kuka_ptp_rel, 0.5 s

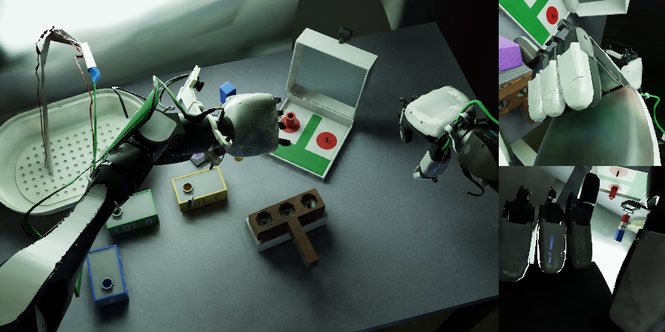R joints -50 -33 40 58 40 -98, 393 -290 97, 14 54 -83, -99 14 -8, 51, tips 41 111 70, 45 35 76, 24 75 5, 38 73 -10, 51 70 -25. L joints 13 -81 85 115 -42 5, 506 -9 139, 7 0 -100, -7 -100 0, 21, tips 35 -92 74, 37 -45 76, 22 -73 12, 37 -72 -1, 51 -71 -14. Camera -18 164 1008, 46 -17 -87, -35 -94 0

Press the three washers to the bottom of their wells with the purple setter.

R: GRIP(54.9)
L: PTP_REL {A1 1.60, A2 -3.65, A3 14.73, A4 -4.91, A5 -5.44, A6 5.23}
L: GRIP(2.6)
